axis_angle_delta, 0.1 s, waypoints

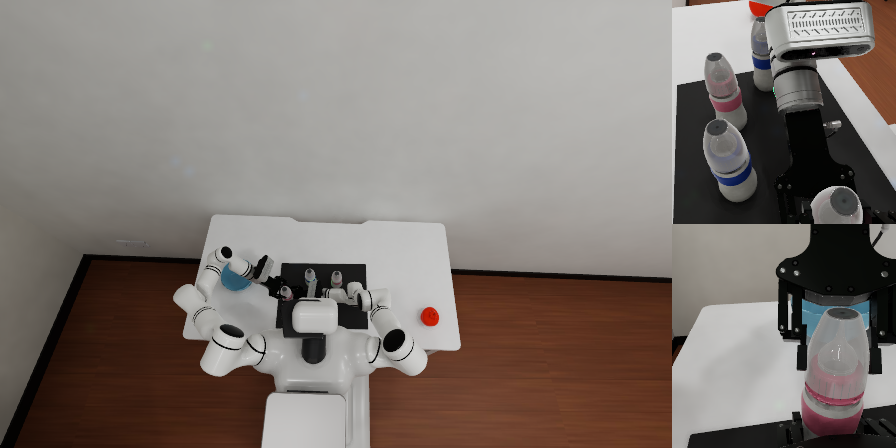R 281 155 47, 9 88 -46, 99 -11 0, 47. L 282 158 118, -17 -63 -76, -97 25 0, 43. Camera -120 -47 1480, 47 0 -88, 1 -100 1

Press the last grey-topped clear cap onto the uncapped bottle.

right position: 0.1 -0.2 -0.3; rotation: -0.87 -0.39 -0.30 0.6; gripper: 0.3
left position: 0.0 0.0 -0.8; rotation: 0.52 0.39 -0.76 0.5; gripper: 0.0
